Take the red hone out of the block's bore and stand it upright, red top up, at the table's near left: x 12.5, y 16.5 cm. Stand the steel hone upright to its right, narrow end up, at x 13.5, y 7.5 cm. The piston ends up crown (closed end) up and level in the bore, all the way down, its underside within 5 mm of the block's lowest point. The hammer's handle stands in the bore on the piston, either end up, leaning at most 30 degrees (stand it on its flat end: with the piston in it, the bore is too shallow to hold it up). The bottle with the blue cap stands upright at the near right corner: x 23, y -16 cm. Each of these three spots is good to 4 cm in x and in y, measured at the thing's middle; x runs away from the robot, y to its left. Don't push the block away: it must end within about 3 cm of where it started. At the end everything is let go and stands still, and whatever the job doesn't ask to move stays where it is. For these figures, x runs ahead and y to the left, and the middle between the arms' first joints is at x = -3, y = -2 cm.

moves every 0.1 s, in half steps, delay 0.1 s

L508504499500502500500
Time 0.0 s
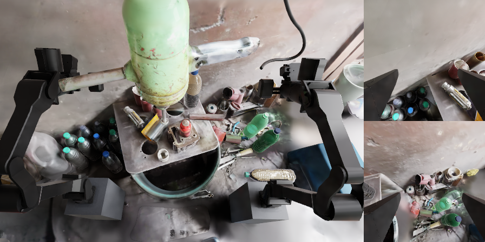C560 R594641371500565576600501500086 L419640375505564576600498495086

L533518499498510500500
L565538495498522500500
L595556485498530502500
L619572471496538501500
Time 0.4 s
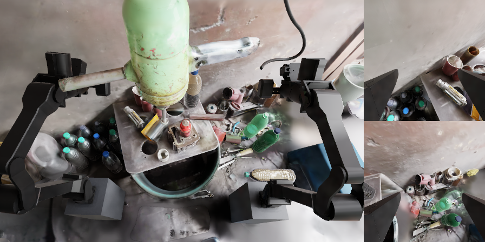C560 R594641371499565576600501500086 L428645374512565575599498486086

L636584453496546501500
L639594433493550503500
L638602413493554503500
L629602393495554503500
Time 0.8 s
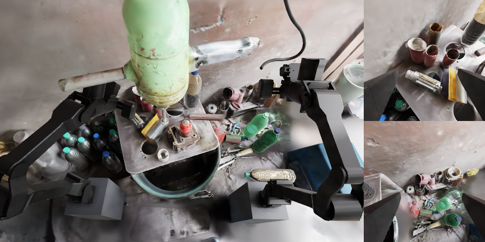C560 R594641371499565576600501500086 L454663363533569565590498456086

L612604379495554503500
L591598372497552504500
L567590374497548504500
L547578384497544504500
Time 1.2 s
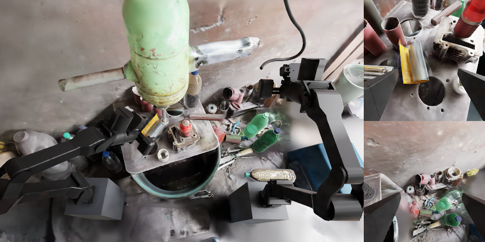C560 R594641371499565576600501500086 L475683338552571546567498426086

L528564401497536504500
L517546426500526502500
L508526457500516502500
L505508482500506500500
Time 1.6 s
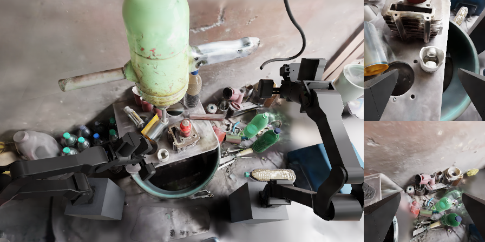C560 R594641371499565576600501500086 L480694320560573533549499413086

hold
hold
hold
hold
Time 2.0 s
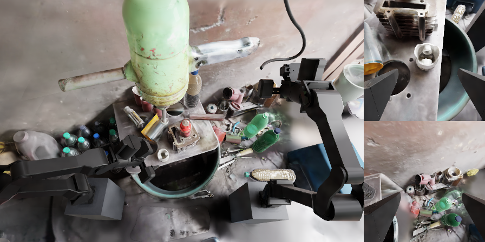C560 R594641371499565576600501500086 L480695319560573532547499412086

hold
R496502501
R485506506502496500500
R468516512504490501500
R451526515506484499500
R435530517510480499500
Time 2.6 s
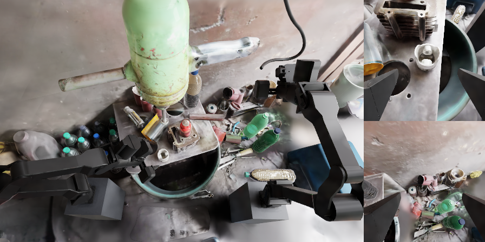C560 R590644372496564577600501504086 L480695319560573532547499412086

R421538515512478502500
R408542509512474502500
R399548500512472502500
R391550488514470504500
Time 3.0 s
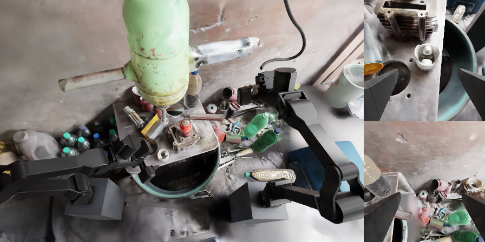C560 R573651375482558580598501522086 L480695319560573532547499412086

R388552478516468504500
R388552464515466506500
R392550450515466506500
R398550437515466508500
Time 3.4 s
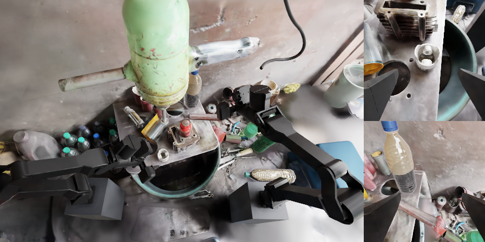C560 R551662369462549579590500543086 L480695319560573532547499412086

R407548428513466508500
R418544422513468508500
R431540419511470510500
R443534419511472510500
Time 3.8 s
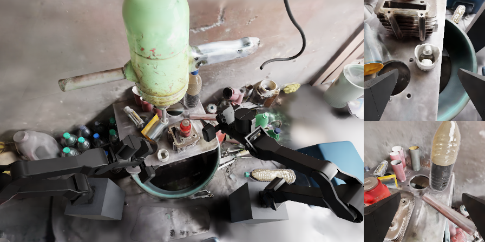C560 R533671354442539572578500563086 L480695319560573532547499412086

R460528426509476507500
R469522433507480507500
R478518444505484507500
R484512459503488507500
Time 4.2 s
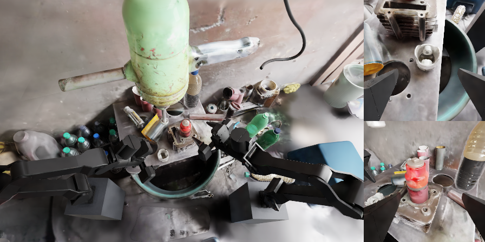C560 R525677340429531563567500575086 L480695319560573532547499412086

R493508477502494502500
R499504492
hold
hold
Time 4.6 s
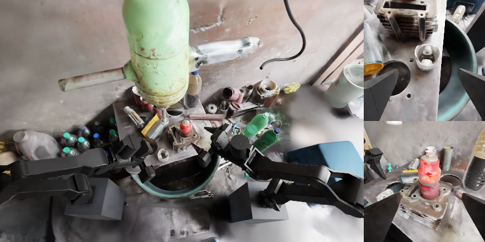C560 R524678335426529561564501577086 L480695319560573532548499412086

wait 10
R491498505 L507508505500500500490
R486498510 L517514510500500500490
R484496514 L520516513
R487496508 L517512510500500500505
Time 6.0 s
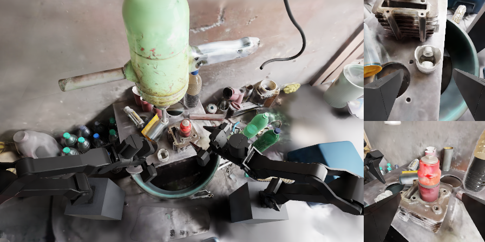C560 R522678337426529561564501577086 L482697320560573532548499412075

R484498510 L517512510500500500488
R482500512 L519516511500500500488
R482496514 L523518511
R482496514 L523516511
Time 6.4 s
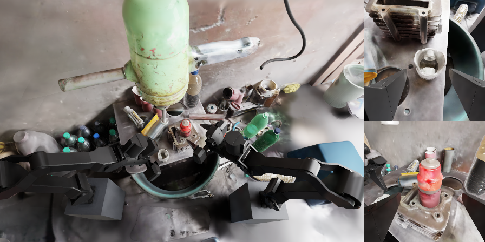C560 R519678339426529561564501577086 L485700322560574532548499412064

R486498510 L515510508
R484500512 L513510506
R480504515 L513514506
R477504519 L515514508
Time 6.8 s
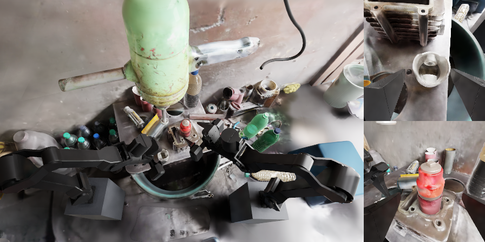C560 R516678342426529561564501577086 L488703323560574532548499412066

R482504516 L511512508
R482504516 L508508503
R479506517 L506506501
R477506517 L506504503
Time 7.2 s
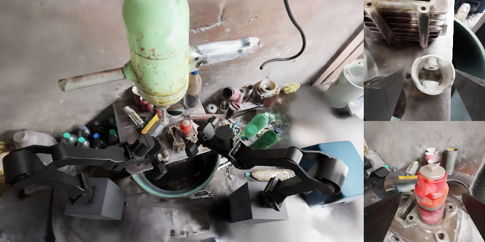C560 R512679345426529561564501577086 L490705325560574532548499412066

R482502512 L504504501
R489502508
R493500505
hold
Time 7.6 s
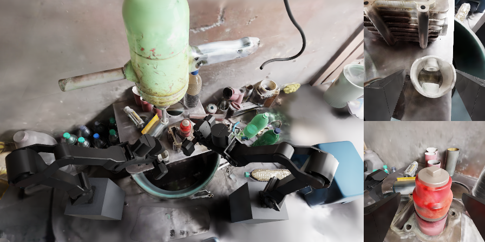C560 R509680347426529561564501577086 L490706325560574532548499412066

R498498500502498502460 L500500500500500500460
R500498500500498502460 L500500500500500500460
R500500500500500500460 L502498502500500498460
R498500498500500500460 L500498500500500498460
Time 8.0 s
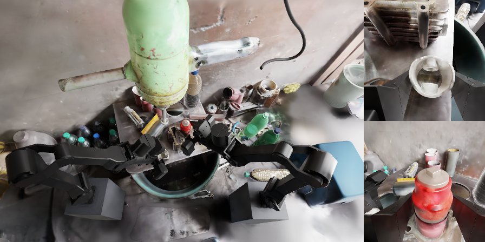C560 R509680347426529561564501577046 L491706325560573532548499412043

R500500502500500500460 L500500500500500500460
R502500502500500500460 L500500500500500502460
R500498500502500500460
R500500500500500500460
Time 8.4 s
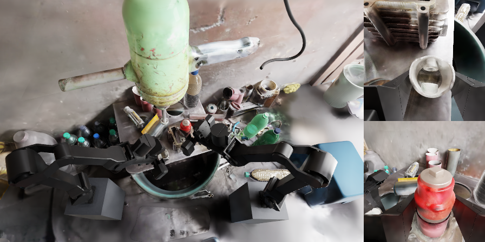C560 R509680347426529560563501577041 L491706325560574532548499412043

R502498500 L492490497
R500494500 L487482492
R500494500 L489488494
R500494502 L489486494
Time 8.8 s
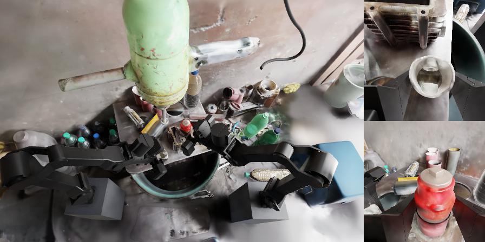C560 R509680347426530560563501577041 L489704324560573532548499412043

R500492500 L487480494
R498490500 L483478491
R498488500 L483478491
R500490502 L489484494
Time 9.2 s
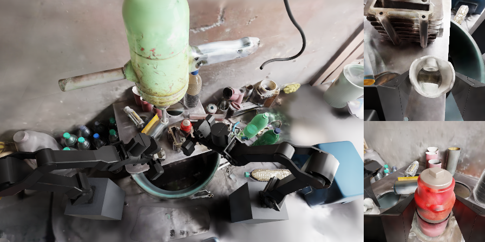C560 R509680347426531560563501578041 L487700323560573532548499412043

R498488502 L486484496
R498486500 L484480498
R498484500 L480478497
R498484500 L482476497
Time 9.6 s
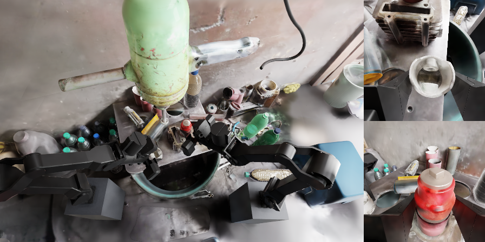C560 R509680347426532560563501577041 L484696322560573532548499412043

R498484502 L482474497
R496482501 L480476497
R498484502 L488484498
R498482502 L488484500
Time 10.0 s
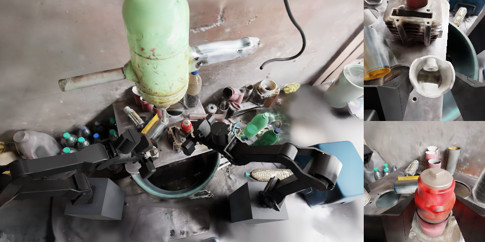C560 R509680347427532560563501577040 L480692322560573532548499412043

R498480500 L484480500
R498478502 L482476499
R498480502 L480478501500498500490
R496476501 L480476501
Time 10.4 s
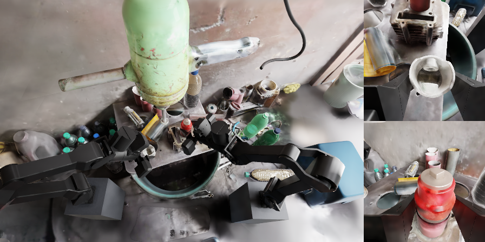C560 R509678347427532560563501577040 L477688322560573532548499413043

R496478499 L480476499
R496476501 L480478499500500500490
R498468502 L475468504497490492490
R498456502 L466460511496480483490
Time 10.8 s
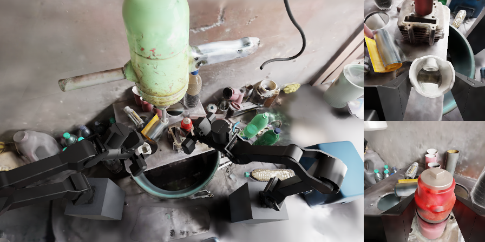C560 R509676347427532560563501577040 L473683322560573533550498413043

R498452500 L465460515495474477490
R498452500 L469464516493472477490
R498452500 L471466516493472477490
R498454500 L469466516493470477490
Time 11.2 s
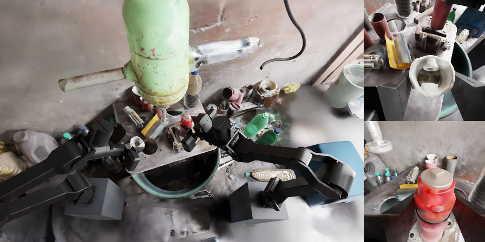C560 R509670347427532560563501577040 L467675326564565542563487424043

R496452499 L469466516494470475490
R496456497 L471468516496470475490
R496454487 L471468516495472477490
R497456477 L471466516493472477490
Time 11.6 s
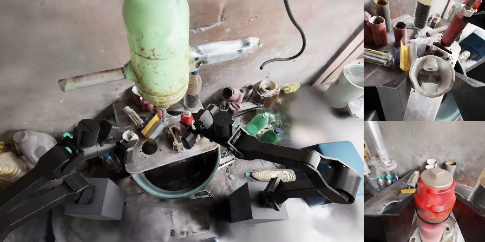C560 R509663347427532560563500577040 L461668329564555554575473439043

R497458465 L469464518494470475490
R496458459 L469464516496472475490
R496460457 L471466516496472475490
R498458457 L471464518496470475490
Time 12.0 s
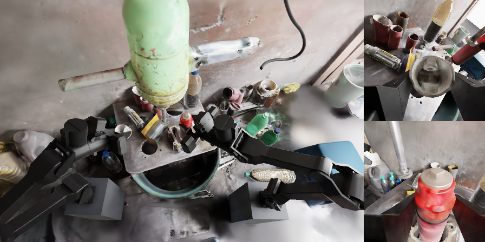C560 R508658341427532560563500577040 L456662332561548563579459454043

R498456457501502504490 L469466516494470475490
R496458457 L469466516493470477490
R496460457 L469464516493470477490
R498460457 L469466516494472475490
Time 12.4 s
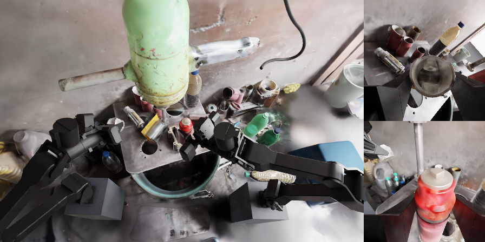C560 R507652331427532561564499577040 L449655337553540575579444475043

R497464465 L474472512497478479490
R499472476 L482480510498482486490
R498480488 L491488505499490494490
R499484496 L495496503
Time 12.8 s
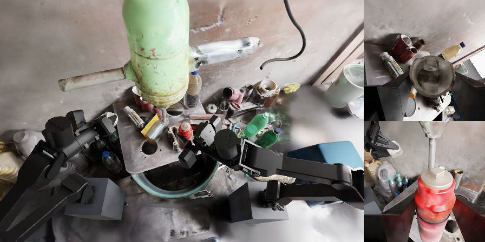C560 R507647325427532561564498577040 L445650339545536582574434488043

R500486500
R500488498
R500488500
R500486500
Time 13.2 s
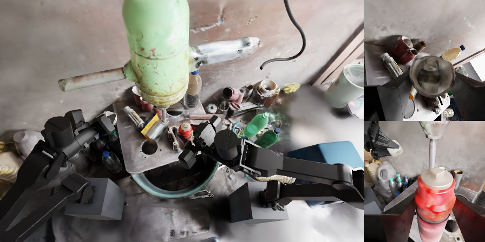C560 R507647325427531561564498577040 L444649339544536582574433489043

R502492500
R500494498
R498498498
hold
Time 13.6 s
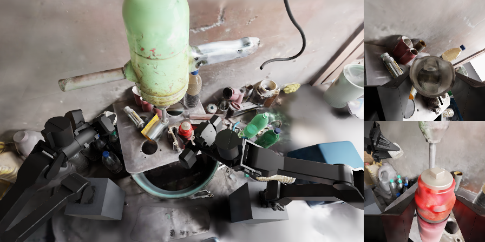C560 R507646325427530561564499577040 L444649339544536582574433489043

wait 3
R494502501
R471504502
R443508504500496500490
R417518502500492500490
R397530499500490502490
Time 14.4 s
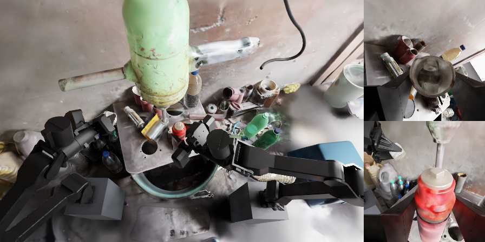C560 R502646325426530561563499577040 L444649339544536582574433489043

R383544495500490502490
R378556491500490500490
R381570487500490500490
R389576484500490500490
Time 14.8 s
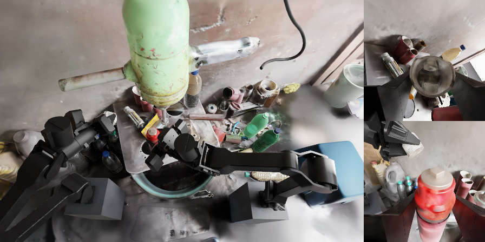C560 R477658324422530555557499582040 L444649339544536582574433489043

R404580482500490500490
R422572481500492502490
R443560486500494502490
R465536491
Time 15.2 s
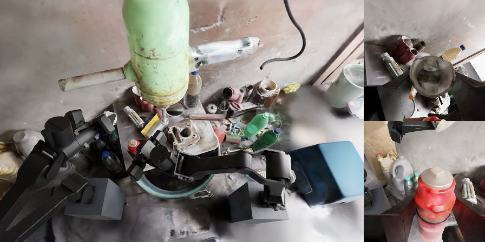C560 R459674321419530550552499585040 L444649339544536582574433489043

R486512496
hold
hold
hold
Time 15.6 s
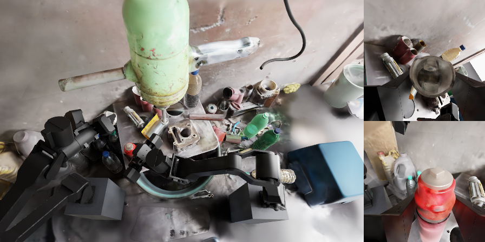C560 R456677320418530549551499586040 L444649339545536582574433489043

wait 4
R500504500
R500506500
R500508502
R500512500
R500512500
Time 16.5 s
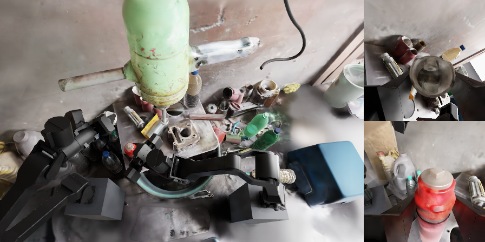C560 R456678320418530549551500586040 L444649339545536582574433489043

R500506500
R500508500
R500510500
R500512500
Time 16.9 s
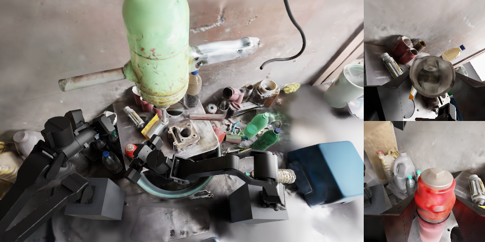C560 R457680320418530549551500586040 L444649339545536582574433489043

R500508500
R500512500
R500514500
R500516500
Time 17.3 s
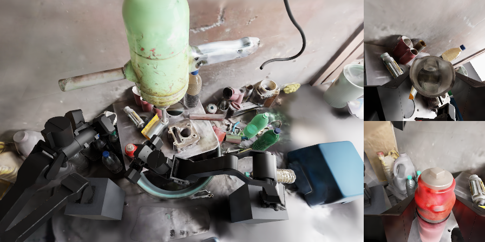C560 R456680320418528549551500586040 L444649339544536582574433489043

R500518500
R500520500
R500520498
R502522500
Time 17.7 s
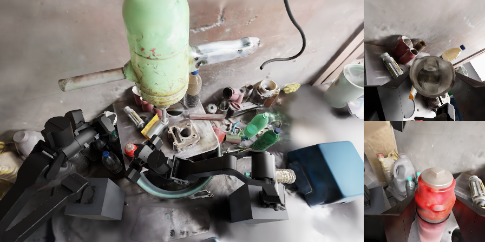C560 R456680320417527550552501586040 L444649339544536582574433489043

R502526498
R503528496
R500500500500500500490
R500500500
